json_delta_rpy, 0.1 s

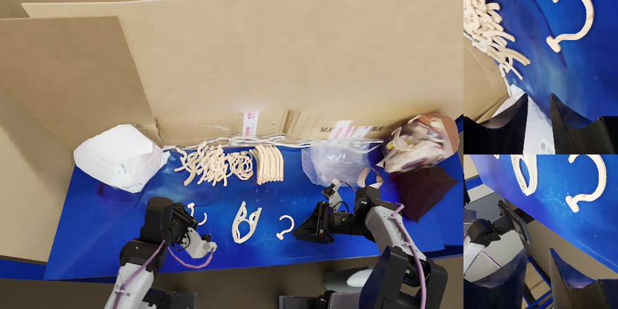R 207 -163 81, 14 81 -57, -20 -53 -82, 22. L 263 183 80, 54 -32 -78, -68 39 -63, 22. Camera 55 35 921, 42 0 -91, 3 -100 1

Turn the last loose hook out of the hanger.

{}
